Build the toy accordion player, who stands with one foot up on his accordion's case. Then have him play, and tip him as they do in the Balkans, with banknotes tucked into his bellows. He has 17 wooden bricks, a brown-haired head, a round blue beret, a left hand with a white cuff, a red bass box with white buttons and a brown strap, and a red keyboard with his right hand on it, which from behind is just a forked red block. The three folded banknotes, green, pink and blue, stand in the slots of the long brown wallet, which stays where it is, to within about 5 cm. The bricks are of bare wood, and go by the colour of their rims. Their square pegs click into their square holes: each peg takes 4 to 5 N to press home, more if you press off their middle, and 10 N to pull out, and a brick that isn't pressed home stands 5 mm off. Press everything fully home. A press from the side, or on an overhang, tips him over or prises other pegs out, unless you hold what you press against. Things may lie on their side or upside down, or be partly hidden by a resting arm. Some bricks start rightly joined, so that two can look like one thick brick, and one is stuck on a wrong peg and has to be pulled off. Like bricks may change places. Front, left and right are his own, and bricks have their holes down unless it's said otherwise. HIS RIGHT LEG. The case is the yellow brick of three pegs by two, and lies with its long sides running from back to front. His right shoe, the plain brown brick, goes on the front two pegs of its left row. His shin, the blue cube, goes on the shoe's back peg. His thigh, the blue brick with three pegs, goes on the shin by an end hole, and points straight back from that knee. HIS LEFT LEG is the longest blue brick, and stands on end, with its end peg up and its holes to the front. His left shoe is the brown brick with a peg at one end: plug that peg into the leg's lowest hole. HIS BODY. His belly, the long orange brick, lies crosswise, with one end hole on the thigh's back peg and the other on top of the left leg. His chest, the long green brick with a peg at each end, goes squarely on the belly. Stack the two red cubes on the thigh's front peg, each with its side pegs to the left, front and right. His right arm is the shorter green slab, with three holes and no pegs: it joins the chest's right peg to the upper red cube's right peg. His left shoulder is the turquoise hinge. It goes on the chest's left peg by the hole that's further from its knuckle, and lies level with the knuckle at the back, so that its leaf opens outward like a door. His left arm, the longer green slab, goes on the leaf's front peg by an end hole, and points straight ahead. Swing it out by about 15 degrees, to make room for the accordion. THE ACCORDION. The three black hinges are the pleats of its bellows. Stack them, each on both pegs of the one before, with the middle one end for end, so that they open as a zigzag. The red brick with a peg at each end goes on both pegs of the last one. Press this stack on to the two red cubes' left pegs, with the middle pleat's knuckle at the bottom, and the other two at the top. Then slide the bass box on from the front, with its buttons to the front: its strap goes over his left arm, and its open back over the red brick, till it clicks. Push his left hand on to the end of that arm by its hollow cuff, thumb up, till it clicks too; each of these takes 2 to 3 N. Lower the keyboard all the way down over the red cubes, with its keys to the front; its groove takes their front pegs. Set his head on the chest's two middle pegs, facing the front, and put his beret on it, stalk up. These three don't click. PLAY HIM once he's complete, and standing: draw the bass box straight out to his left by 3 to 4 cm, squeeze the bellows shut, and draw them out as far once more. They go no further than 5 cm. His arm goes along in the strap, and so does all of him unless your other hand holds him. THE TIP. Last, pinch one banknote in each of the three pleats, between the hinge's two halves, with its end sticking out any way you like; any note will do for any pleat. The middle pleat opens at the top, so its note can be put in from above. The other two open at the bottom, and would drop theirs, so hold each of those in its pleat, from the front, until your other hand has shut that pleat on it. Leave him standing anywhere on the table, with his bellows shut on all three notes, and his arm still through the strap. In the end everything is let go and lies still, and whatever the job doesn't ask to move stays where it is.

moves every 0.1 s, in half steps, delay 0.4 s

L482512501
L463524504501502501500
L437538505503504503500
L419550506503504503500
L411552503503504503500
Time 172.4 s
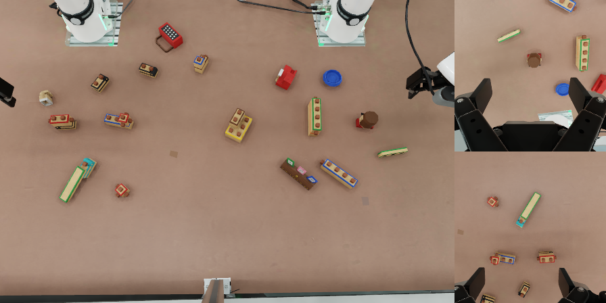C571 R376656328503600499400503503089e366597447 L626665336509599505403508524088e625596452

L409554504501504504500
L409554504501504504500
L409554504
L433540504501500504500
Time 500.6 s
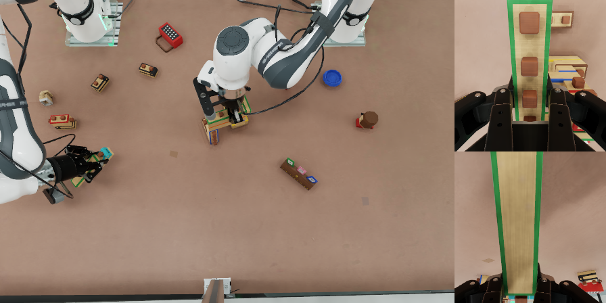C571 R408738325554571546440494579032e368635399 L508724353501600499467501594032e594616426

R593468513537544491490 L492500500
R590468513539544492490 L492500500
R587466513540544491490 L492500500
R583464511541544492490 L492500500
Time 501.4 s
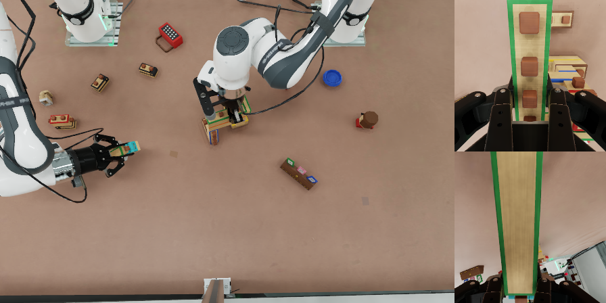C571 R432731330575551542470470591032e369632401 L508724354501600499467501594032e594616426

R569464505547536492490 L492500500
R566464505548536494490 L492500500
R562464503550534493490 L492500500
R559464503551534494490 L492500500
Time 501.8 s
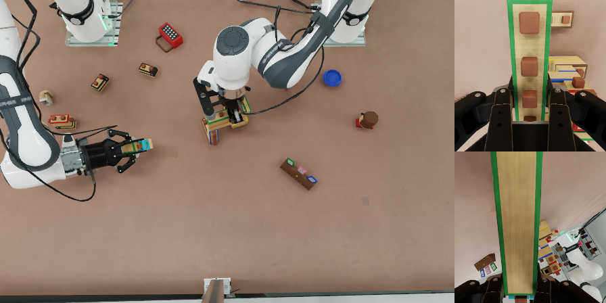C571 R443727332584539537484452586032e370630402 L508724354501600500467501594032e594616426

R557466503551532494490 L492500500
R554468503553530493490 L492500500
R552470501553530493490 L492500500
R550472501553528493490e509488510 L492500500
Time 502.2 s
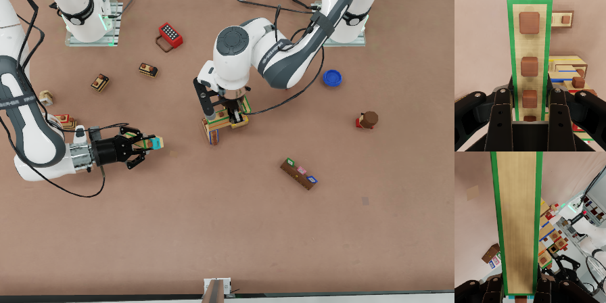C571 R452723333591528531495433574032e371629403 L508724354501600500467501594032e594616426

R547474501553528493490 L492500500
R547478501553526493490 L492500500
R548482502556526493490 L492500500
R552486504556524493490 L492500500
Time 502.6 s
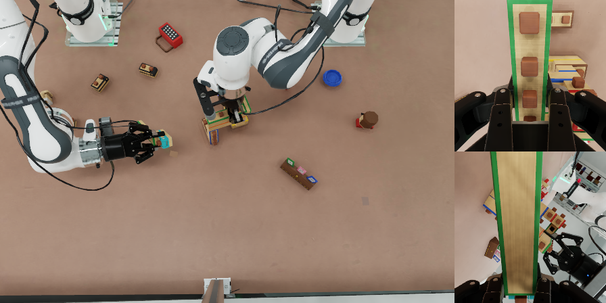C571 R459720334595518524501417556032e372628403 L508724354501600500467501594032e594616426

R554490505556524493490 L492500500
R561494507554522491490 L492500500
R562496509550520493490 L492500500
R552494507540514493490 L492500500
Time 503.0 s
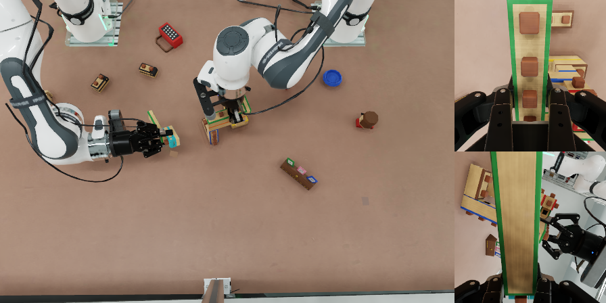C571 R466719335598509516503406533032e373627404 L508724354501600500467501594032e594616426

R547494504529510496490 L492500500
R541492498521508497490 L492500500
R537492493517508498490 L492500500
R534492493514506498490 L492500500
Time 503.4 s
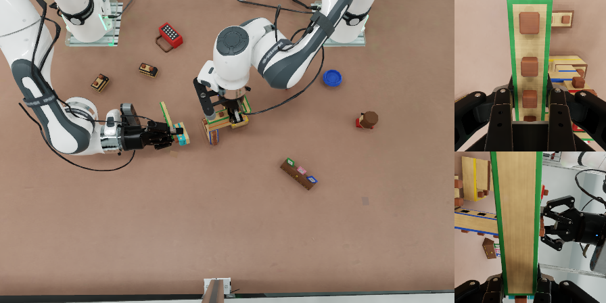C571 R474720338600502509502401510032e375627404 L508724354501600500467501594032e594616426

R527490491511506498490 L492500500
R524490491510506496490 L492500500
R524490491509506498490 L492500500
R526490493507504496490 L492500500
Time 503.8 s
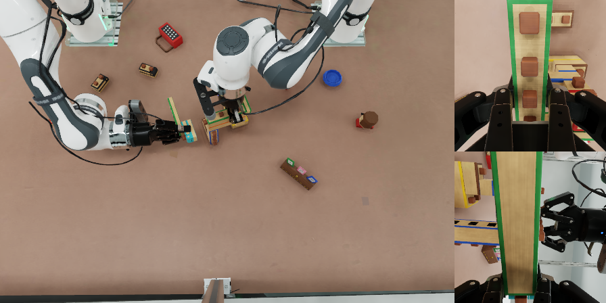C571 R479720340600502507502400503032e377627405 L508724354501600500467501594032e594616426

R529490493507504496490 L492500500
R524490491506504497490 L492500500
R519492488506504497490 L492500500
R515492487506504497490 L492500500
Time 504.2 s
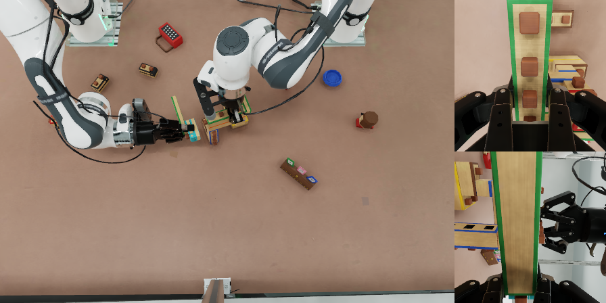C571 R481720341600502507501400502032e378627405 L508724354501600500467501594032e594616426

R511492485506504497490 L492500500
R511492485506504497490 L492500500
R511490485506504497490 L492500500
R511490485506504497490 L492500500
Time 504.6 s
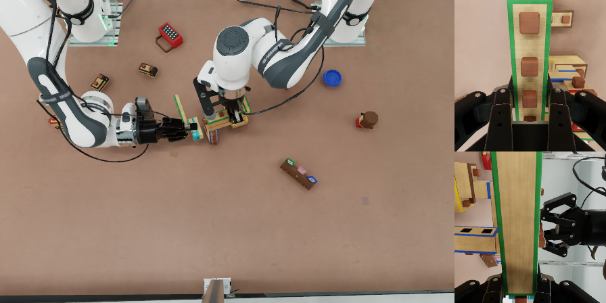C571 R483720342600502507501400502032e378627405 L508724354501600500467501594032e594616426

R511490485506504497490 L492500500
R511490485506504497490 L492500500
R511490485506504497490 L492500500
R511492485506504497490 L492500500
R508492488 L492500500
R505494490 L492500500
R502496490 L492500500
R502496490 L492500500
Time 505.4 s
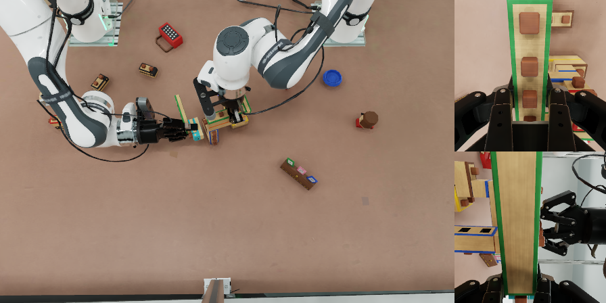C571 R484720341600501506501400500032e378627405 L508724354501600500467501594032e594616426

R502496490 L492500500
R506496492501498499490 L492500500
R510498493501494499490 L492500500
R514498495501494499490 L492500500
R514502498501492499490 L492500500
R514508501500492500490 L492500500
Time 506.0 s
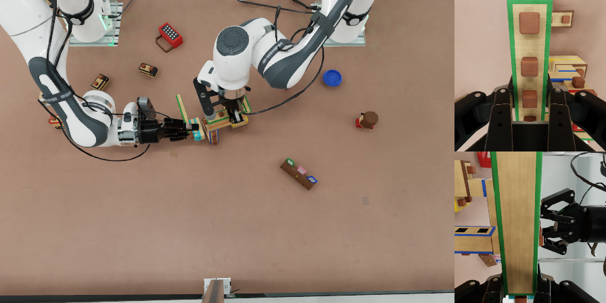C571 R484720341600501505501400499032e379627405 L508724354501600500467501594032e594616426

R513510502500492500490 L492500500
R511512503500492500490 L492500500
R508512503499494501490 L492500500
R507512502499494501490 L492500500
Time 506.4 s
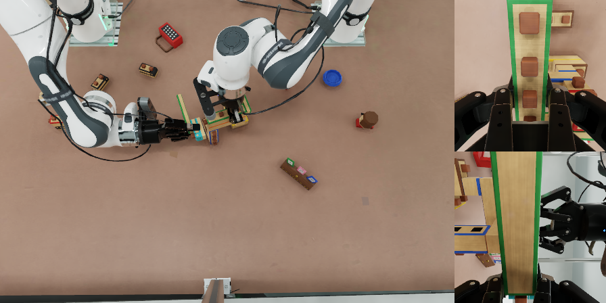C571 R485718340600500506500400498032e379627405 L508724354501600500467501594032e594616426

R504512502499494501490 L492500500
R504512502497494500490 L492500500
R504512502497494500490 L492500500
R504512502497494500490 L492500500
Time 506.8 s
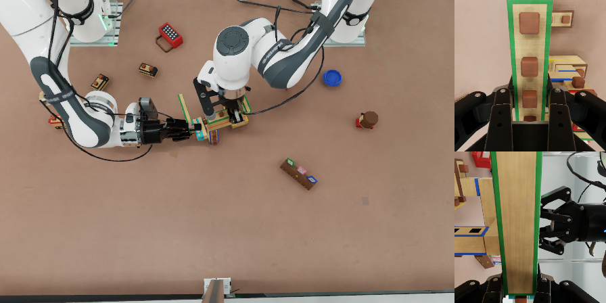C571 R486718340600500506500400498032e379628405 L508724354501600500467501594032e594616426

R504512502497494500490 L492500500
R504510502497494500490 L492500500
R504510502497494500490 L492500500
R504506502 L492500500
R503504503 L492500500
R501502504 L492500500
R500502506 L492500500
L492500500
L492500500
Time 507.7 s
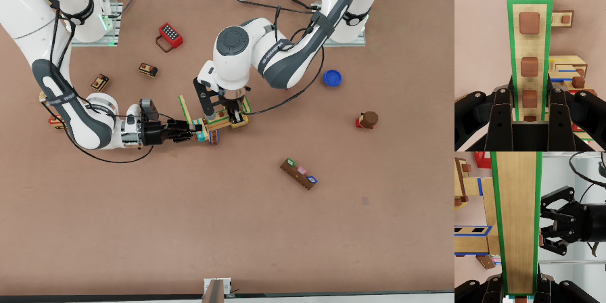C571 R487719340600500507500400498032e379629404 L508724354501600500467501594032e594616426

L492500500
L492500500
L492500500
L492500500
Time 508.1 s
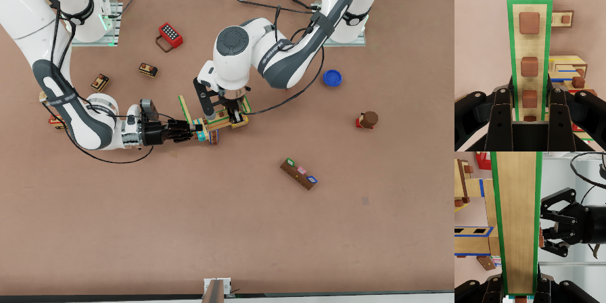C571 R487720341600500508501400499032e380629404 L508724354501600500467501594032e594616426

L492500500
R499498501501498499490 L492500500
L492500500
L492500500
L492500500
L492500500
L492500500
